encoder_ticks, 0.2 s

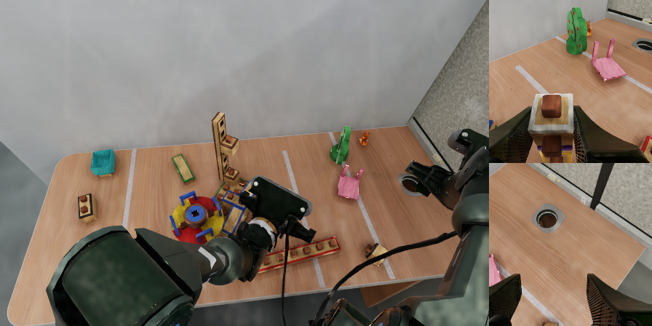R joints -47 67 -51 -3 48 3, 194 -367 197, 36 -39 -85, -75 -67 -1, 56. L joints -49 91 -22 -12 -36 5, 266 -96 102, 69 -56 -46, -63 -77 0, 31. Camera -31 33 657, 59 -6 -80, -10 -100 0
1508,2805,1472,2013,2589,2087,56,1487,3082,1802,1915,1633,2103,31

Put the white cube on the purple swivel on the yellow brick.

1508,2805,1472,2013,2589,2087,57,1486,3075,1804,1906,1662,2112,0
